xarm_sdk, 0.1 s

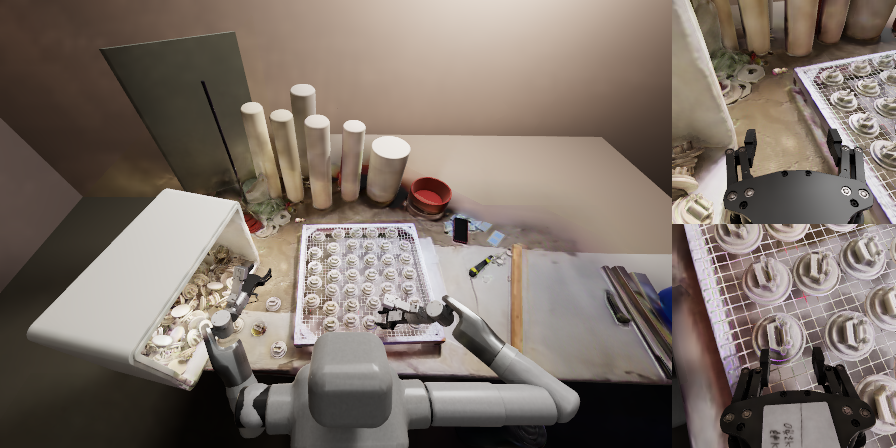R 302 -158 120, 20 66 -72, 96 -29 0, 41. L 464 325 224, 93 -26 -24, -27 -96 0, 70. Camera -57 38 1158, 63 -2 -78, -1 -100 1
right.set_servo_cartesian([301.5, -158.4, 119.8, -179.9, -43.6, 72.9])
right.set_gripper_position(498)
left.set_servo_cartesian([463.9, 325.1, 224.0, 179.5, -76.2, -15.2])
left.set_gripper_position(850)

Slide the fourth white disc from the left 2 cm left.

right.set_servo_cartesian([296.6, -195.3, 121.9, -179.9, -42.0, 68.4])
right.set_gripper_position(505)
